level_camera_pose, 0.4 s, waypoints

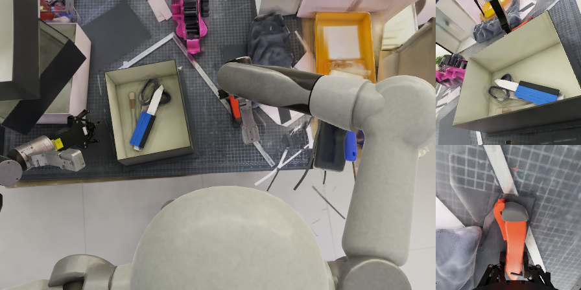R 43 1039 341, -4 98 17, -97 0 -26, 24. L -323 971 236, 61 58 54, 17 57 -80, 0. Camera 1062, 0 98 18, 100 0 0
R511760335496598517403500474024 L419743309561558554517557420000

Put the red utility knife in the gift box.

R483729332480596519403484481000
